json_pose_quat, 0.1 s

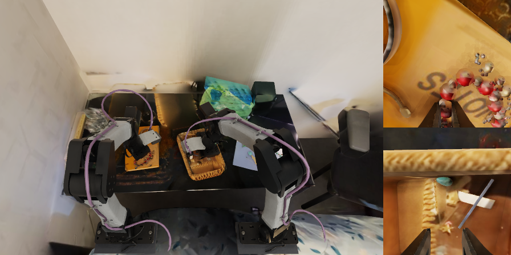R 283 -13 65, -12 33 -94, 95 32 -1, 25. L 300 226 34, 6 -7 -100, -78 -63 0, 8. Camera -89 30 893, 52 -1 -86, 0 -100 1
{"right": {"position": [0.283, -0.013, 0.065], "rotation": [0.145, -0.574, -0.800, -0.099], "gripper": 0.025}, "left": {"position": [0.300, 0.226, 0.034], "rotation": [0.019, 0.902, -0.430, 0.044], "gripper": 0.008}}

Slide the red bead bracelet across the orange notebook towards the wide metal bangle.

{"right": {"position": [0.280, -0.007, 0.061], "rotation": [0.156, -0.568, -0.802, -0.100], "gripper": 0.026}, "left": {"position": [0.299, 0.226, 0.032], "rotation": [0.025, 0.900, -0.433, 0.044], "gripper": 0.000}}
